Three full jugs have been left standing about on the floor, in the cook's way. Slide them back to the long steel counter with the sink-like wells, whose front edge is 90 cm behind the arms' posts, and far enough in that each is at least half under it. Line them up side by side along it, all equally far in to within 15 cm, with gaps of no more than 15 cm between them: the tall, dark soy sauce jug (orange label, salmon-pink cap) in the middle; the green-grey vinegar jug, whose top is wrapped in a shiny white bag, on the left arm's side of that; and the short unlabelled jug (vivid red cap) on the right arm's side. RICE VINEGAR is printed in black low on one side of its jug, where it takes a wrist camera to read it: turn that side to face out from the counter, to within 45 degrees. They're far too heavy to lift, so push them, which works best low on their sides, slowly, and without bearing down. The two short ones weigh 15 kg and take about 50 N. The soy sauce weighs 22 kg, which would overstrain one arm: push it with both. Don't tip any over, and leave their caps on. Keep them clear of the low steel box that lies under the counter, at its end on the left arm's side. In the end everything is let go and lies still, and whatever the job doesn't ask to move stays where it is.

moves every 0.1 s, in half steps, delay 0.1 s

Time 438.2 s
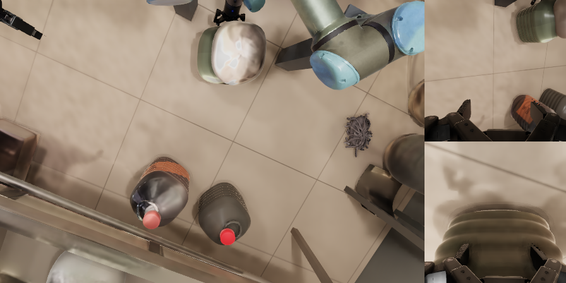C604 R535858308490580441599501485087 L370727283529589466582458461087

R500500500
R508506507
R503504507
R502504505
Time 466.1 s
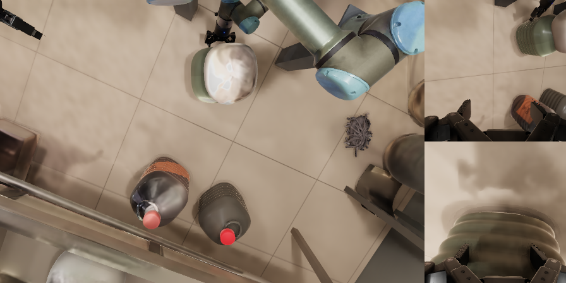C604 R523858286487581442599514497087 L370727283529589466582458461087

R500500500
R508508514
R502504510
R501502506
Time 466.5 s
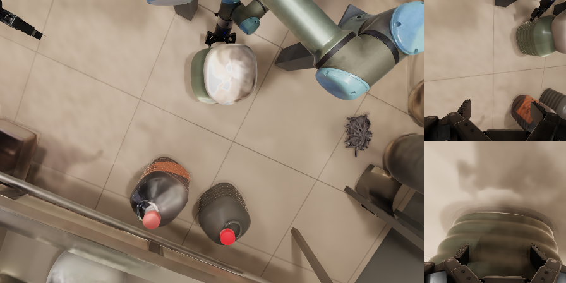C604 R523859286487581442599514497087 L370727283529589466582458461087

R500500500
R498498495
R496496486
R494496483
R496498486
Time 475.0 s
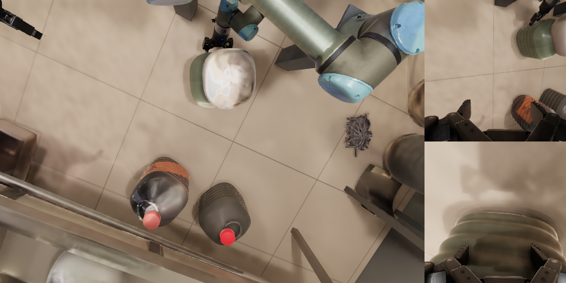C604 R520859279486582444599517500088 L370727283529589466582458461087

R498494477
R502494471
R499494470
R504494465496498502500
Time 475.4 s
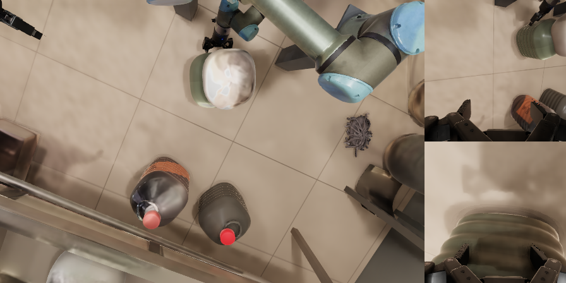C604 R520859279486582444599517500087 L370727283529589466582458461087

R500492465
R500500500500500500500
R500500500
R506506508
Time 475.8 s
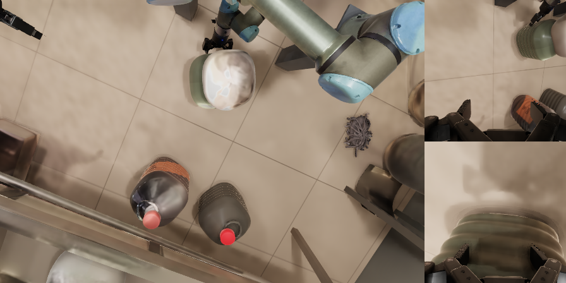C604 R520859279485582445598518500087 L370727283529589466582458461087

R502504505
R501504508
R499498494497498499500
R500498485496498500500
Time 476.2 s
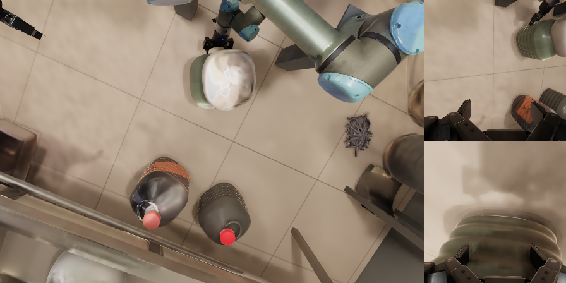C604 R520860280485582444598518499087 L370727283529589466582458461087

R497496484
R496498491
R499498487
R500498485
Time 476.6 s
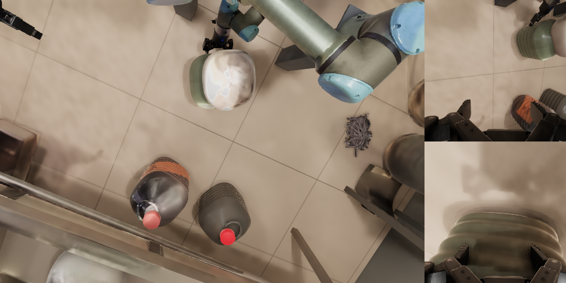C604 R520859278485581444598518500088 L370727283529589466582458461087

R501496482
R504494480
R504494479496500502500
R504494479
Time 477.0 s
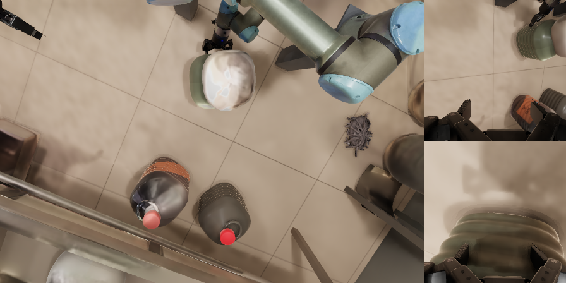C604 R519859278485582444598518500088 L370727283529589466582458461087

R505494476
R507496473
R502494471
R504494461
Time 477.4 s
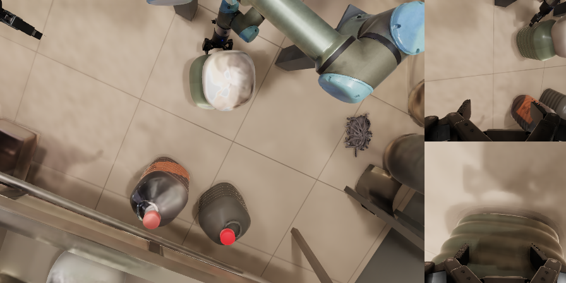C604 R520859278485582444598518500087 L370727283529589466582458461087

R500494461496498502500
R505494463
R501492464
R500500500500500500500
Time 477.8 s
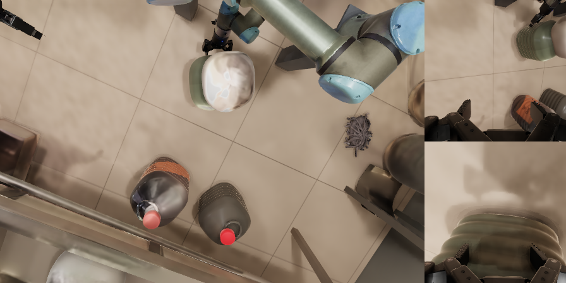C604 R519859276485582445598519501087 L370727283529589466582458461087

R500500500
R505506506
R502504504
R501504506
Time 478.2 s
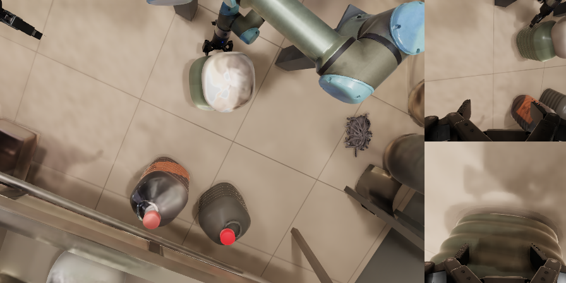C604 R519859277484582445598519500087 L370727283529589466582458461087

R499498494497500499500
R498496486495500498500
R497496484
R495498489
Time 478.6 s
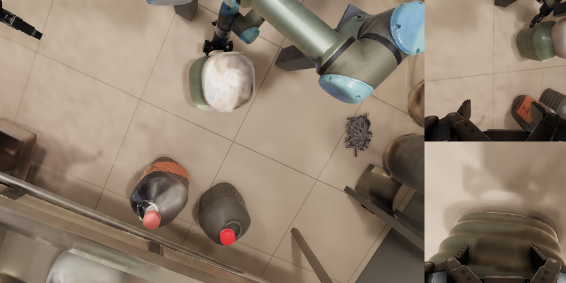C604 R519859276485581443598518500088 L370727283529589466582458461087

R499496487
R499496483
R497496479
R500496476
